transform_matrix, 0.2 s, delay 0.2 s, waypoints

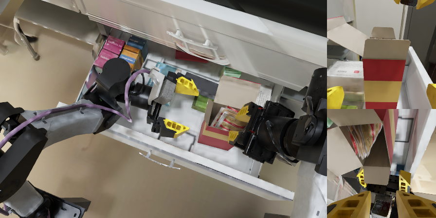R 318 -152 287, 19 47 -86, -98 6 -18, 27. L 345 -49 196, 8 -100 -3, -99 -8 8, 87. Camera 145 -63 806, 28 11 -95, 36 -93 0
right matrix: 0.032 -0.982 0.187 0.318 -0.878 0.062 0.474 -0.152 -0.477 -0.180 -0.860 0.287; gripper: 0.027
left matrix: 0.082 -0.994 0.078 0.345 -0.024 -0.080 -0.996 -0.049 0.996 0.080 -0.030 0.196; gripper: 0.087

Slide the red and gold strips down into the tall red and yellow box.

right matrix: 0.033 -0.981 0.192 0.318 -0.879 0.062 0.472 -0.151 -0.475 -0.185 -0.860 0.287; gripper: 0.026
left matrix: -0.038 -0.996 0.079 0.346 0.015 -0.080 -0.997 -0.047 0.999 -0.036 0.018 0.220; gripper: 0.088
